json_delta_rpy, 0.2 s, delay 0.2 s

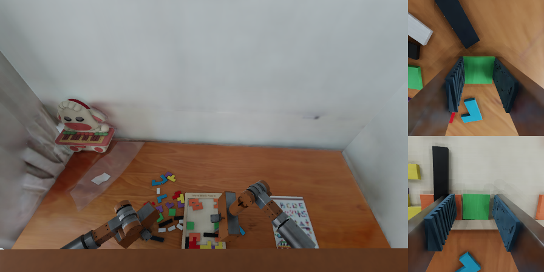R 312 -57 26, 1 27 -96, 100 0 1, 38. L 283 246 15, 0 0 -100, -72 69 0, 28. Base. Camera 58 -1 885, 66 0 -75, 0 -100 0

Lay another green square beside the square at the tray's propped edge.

{"right": {"position": {"x": 2.9, "y": -34.0, "z": 9.7}, "rotation": {"roll": -3.1, "pitch": 0.1, "yaw": 0.1}, "grip": 0.00}, "left": {"position": {"x": 7.2, "y": -38.5, "z": 9.3}, "rotation": {"roll": 0.4, "pitch": -0.4, "yaw": 7.6}, "grip": 0.19}, "base": {"forward": 0.1, "left": -0.1, "turn_left": 0.1}}
